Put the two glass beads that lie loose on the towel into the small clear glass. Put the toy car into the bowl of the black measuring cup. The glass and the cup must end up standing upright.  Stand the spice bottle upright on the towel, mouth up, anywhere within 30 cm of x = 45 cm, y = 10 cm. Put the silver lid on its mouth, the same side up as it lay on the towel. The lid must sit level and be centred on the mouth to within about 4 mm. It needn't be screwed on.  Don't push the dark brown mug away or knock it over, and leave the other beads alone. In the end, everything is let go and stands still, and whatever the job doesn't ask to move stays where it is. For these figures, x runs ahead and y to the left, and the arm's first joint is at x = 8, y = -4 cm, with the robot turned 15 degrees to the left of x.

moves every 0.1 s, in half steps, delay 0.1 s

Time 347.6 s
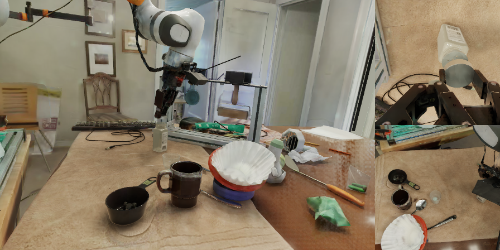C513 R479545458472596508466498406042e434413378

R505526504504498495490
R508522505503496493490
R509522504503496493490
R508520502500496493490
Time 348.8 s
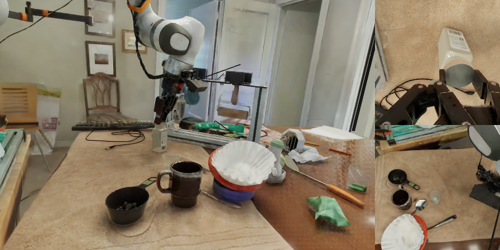C513 R479550458472596509467499406049e436415379

R503504501501498497521
R499504498499500498512
R498502497
hold
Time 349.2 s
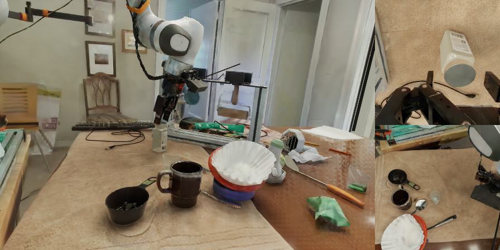C513 R480550459474596509467500405070e437415379

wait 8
R499478498
R499458498
R499422498
R494390499
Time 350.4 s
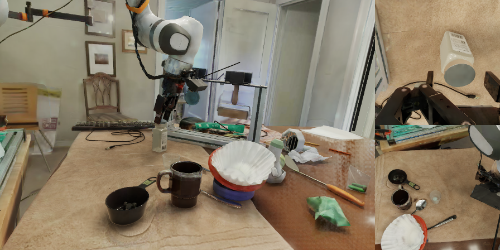C513 R480549459475596509467500406070e435414379

R491386494
R492396491
R491430489500496504500
R490458492503494505500
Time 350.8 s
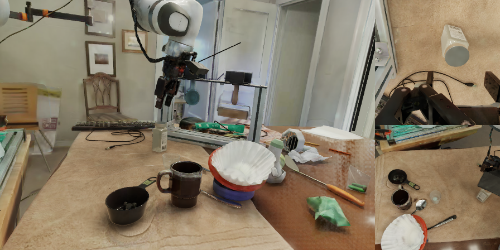C513 R481534459477597508465499406070e428408379

R490478495504494507500
R490488495505494509500
R487492494505496509500
R488490496505496509500
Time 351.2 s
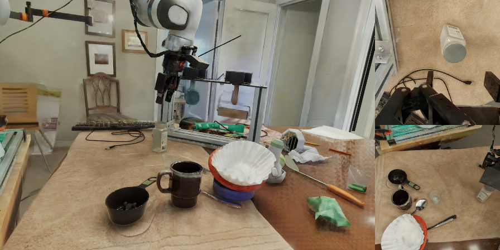C513 R481533459478597507466499406070e426407379

R491492496504496507500
R494492499503496505500
R498496501
R499496503
